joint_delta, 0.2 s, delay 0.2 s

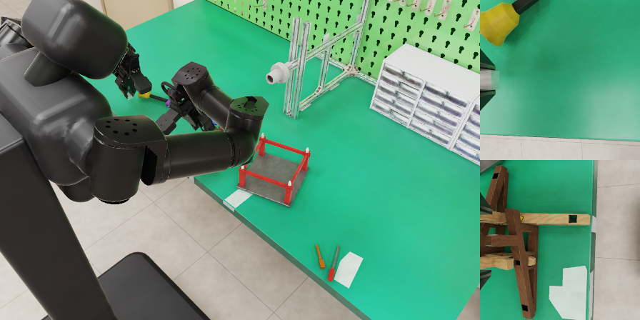R joints -70 -12 95 -87 38 -11 76, 435 75 122, 27 2 -96, -4 100 1, 55. L joints -28 67 -55 -93 -31 24 -73, 409 492 56, 2 26 -97, -100 8 0, 20. Camera -202 -740 1057, 49 49 -72, 72 -70 1

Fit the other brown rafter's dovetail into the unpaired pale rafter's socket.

R491379526340692494345548 L500500500500500500500480
